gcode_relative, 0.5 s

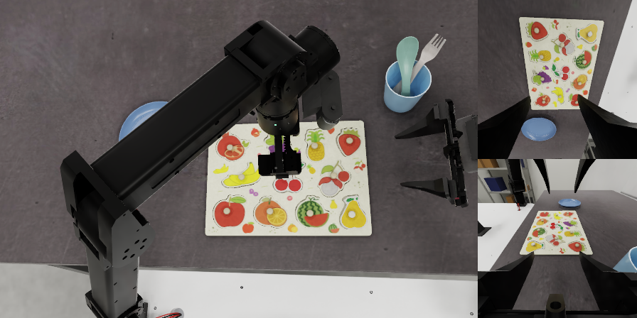R 266 -163 76, -2 91 -41, 100 2 -1, 80. L 277 41 140, -1 1 -100, -100 -5 1, 79. Camera -3 1 842, 33 14 -93, 4 -99 -13

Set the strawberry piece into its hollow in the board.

M2
